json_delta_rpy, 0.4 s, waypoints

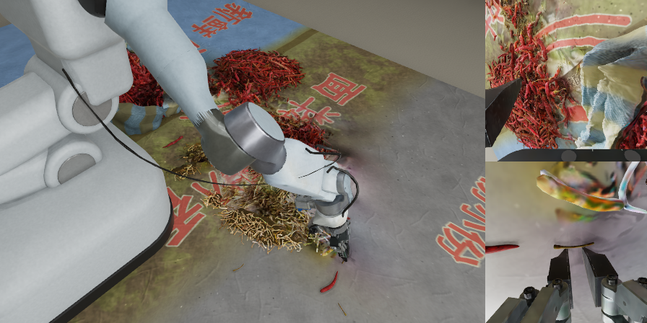R 272 -668 12, 11 -36 -93, 96 29 0, 14. L 379 218 202, 39 -43 -81, -65 49 -58, 101. Camera -344 -845 990, 51 48 -72, 69 -73 0

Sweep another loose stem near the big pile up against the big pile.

{"right": {"position": {"x": -10.0, "y": 30.6, "z": -1.9}, "rotation": {"roll": 0.6, "pitch": 0.2, "yaw": 0.0}}, "left": {"position": {"x": 0.0, "y": 0.1, "z": 0.0}, "rotation": {"roll": 0.0, "pitch": 0.0, "yaw": 0.1}}}
